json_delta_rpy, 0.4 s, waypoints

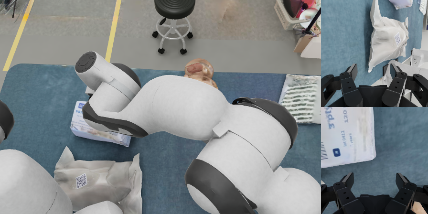R 442 176 117, 5 -27 -96, 97 -22 12, 77. L 136 525 102, 5 -79 -61, -2 -61 79, 62. Camera 16 50 1009, 44 2 -90, 5 -100 0

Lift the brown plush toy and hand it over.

{"right": {"position": {"x": 52.6, "y": -32.3, "z": 23.4}, "rotation": {"roll": -5.1, "pitch": -13.7, "yaw": -13.7}, "grip": 0.93}, "left": {"position": {"x": 0.0, "y": -0.1, "z": 0.2}, "rotation": {"roll": -0.1, "pitch": 0.1, "yaw": 0.0}}}
